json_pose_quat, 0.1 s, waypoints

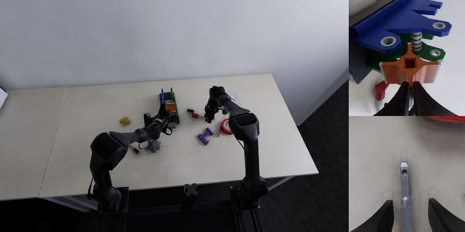R 443 -180 27, 0 8 -100, -98 19 1, 36. L 408 47 136, 81 -33 -48, 51 0 86, 5. Camera -173 20 1005, 54 0 -84, -2 -100 -1
{"right": {"position": [0.443, -0.180, 0.027], "rotation": [0.026, -0.635, 0.772, 0.030], "gripper": 0.036}, "left": {"position": [0.408, 0.047, 0.136], "rotation": [0.450, 0.665, 0.546, 0.241], "gripper": 0.005}}

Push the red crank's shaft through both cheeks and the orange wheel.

{"right": {"position": [0.446, -0.178, 0.018], "rotation": [0.038, -0.636, 0.770, 0.028], "gripper": 0.035}, "left": {"position": [0.408, 0.047, 0.137], "rotation": [0.451, 0.663, 0.546, 0.243], "gripper": 0.000}}
